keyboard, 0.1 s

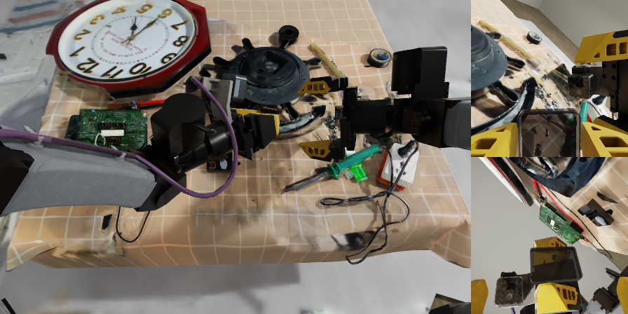R 127 418 316, -90 36 25, 9 70 -71, 89. L 54 417 318, 81 18 56, 55 -56 -62, 40. Camera 550, 0 87 49, 100 0 0

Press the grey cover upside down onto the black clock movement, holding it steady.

R> a4 f1 s1 x1 L> a2 r1 w2 i1 l2 x4
